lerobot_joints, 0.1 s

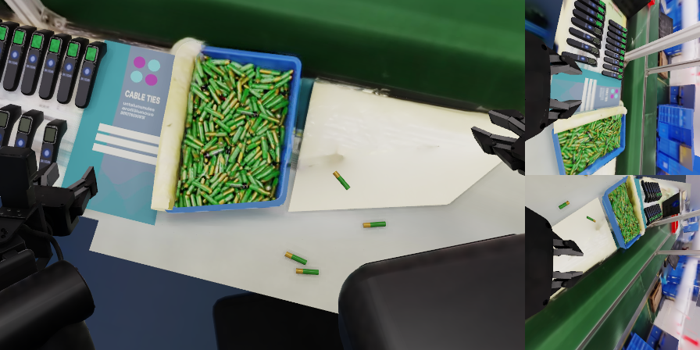R joints 32 -23 -20 -151 9 63 51, 335 -296 201, 65 33 -69, 53 -84 11, 33. L joints 18 21 26 -139 -10 72 -52, 379 393 191, 70 -18 -69, -27 -96 -2, 53. Camera 152 117 941, 22 -4 -97, -18 -98 0
{"right_j1.pos": 31.6, "right_j2.pos": -22.6, "right_j3.pos": -20.0, "right_j4.pos": -150.7, "right_j5.pos": 8.7, "right_j6.pos": 62.7, "right_j7.pos": 51.0, "right_grip.pos": 31, "left_j1.pos": 17.7, "left_j2.pos": 21.0, "left_j3.pos": 25.5, "left_j4.pos": -138.6, "left_j5.pos": -10.5, "left_j6.pos": 72.3, "left_j7.pos": -51.7, "left_grip.pos": 50}

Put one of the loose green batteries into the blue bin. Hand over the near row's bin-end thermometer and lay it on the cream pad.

{"right_j1.pos": 34.3, "right_j2.pos": -29.4, "right_j3.pos": -14.7, "right_j4.pos": -150.4, "right_j5.pos": 10.1, "right_j6.pos": 61.1, "right_j7.pos": 51.6, "right_grip.pos": 30, "left_j1.pos": 15.0, "left_j2.pos": 25.8, "left_j3.pos": 24.5, "left_j4.pos": -131.4, "left_j5.pos": -9.7, "left_j6.pos": 71.6, "left_j7.pos": -53.4, "left_grip.pos": 50}
